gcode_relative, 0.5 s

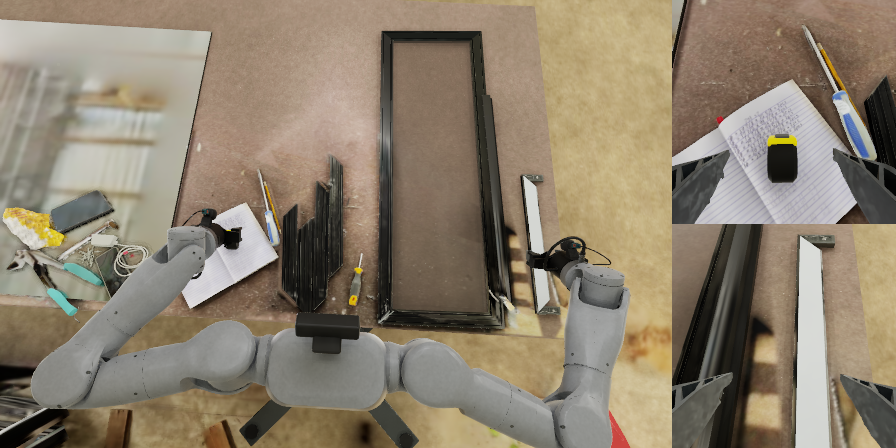R 322 -586 99, 55 4 -83, 6 -100 -1, 82. L 322 318 134, 44 0 -90, 1 -100 0, 82. Camera 35 -16 1202, 29 2 -96, 6 -100 0

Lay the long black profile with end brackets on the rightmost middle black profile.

T1 G91 G1 X7.2 Y-27.2 Z-21.9 A-0.7 B2.6 C-2.0 S82.1
T2 G91 G1 X-0.3 Y0.2 Z-0.5 A-0.1 B0.1 C0.0 S82.3
